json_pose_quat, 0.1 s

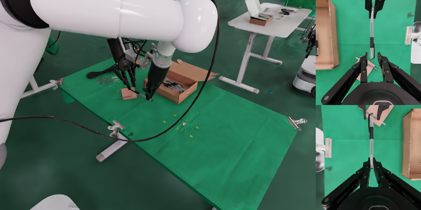R 397 -90 92, 6 37 -93, 100 2 7, 8. L 394 25 105, 1 -34 -94, -100 -2 0, 28. Camera -136 -627 663, 58 52 -63, 67 -74 0
{"right": {"position": [0.397, -0.090, 0.092], "rotation": [0.110, -0.681, -0.707, -0.157], "gripper": 0.008}, "left": {"position": [0.394, 0.025, 0.105], "rotation": [0.120, 0.704, -0.689, 0.124], "gripper": 0.028}}

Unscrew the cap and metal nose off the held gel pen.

{"right": {"rotation": [0.110, -0.680, -0.707, -0.156], "gripper": 0.000}, "left": {"position": [0.392, 0.025, 0.091], "rotation": [0.121, 0.704, -0.689, 0.123]}}
